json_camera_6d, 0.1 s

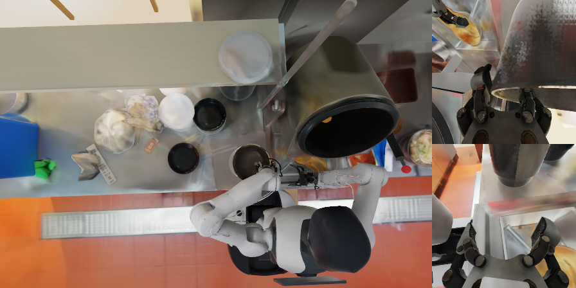R 448 192 1498, -94 -7 33, 10 -99 6, 121. L 266 112 1286, 17 -21 96, -98 -3 17, 54. Camera 1579, 0 -7 -100
{"right": {"position": [0.448, 0.192, 1.498], "rotation": [-0.326, -0.092, -0.941, 0.095, -0.993, 0.064], "gripper": 0.121}, "left": {"position": [0.266, 0.112, 1.286], "rotation": [0.007, 0.977, 0.215, -0.985, -0.031, 0.172], "gripper": 0.054}}

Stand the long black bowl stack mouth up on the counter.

{"right": {"position": [0.448, 0.192, 1.498], "rotation": [-0.325, -0.092, -0.941, 0.096, -0.993, 0.064], "gripper": 0.121}, "left": {"position": [0.268, 0.114, 1.284], "rotation": [-0.101, 0.980, 0.172, -0.992, -0.112, 0.051], "gripper": 0.055}}
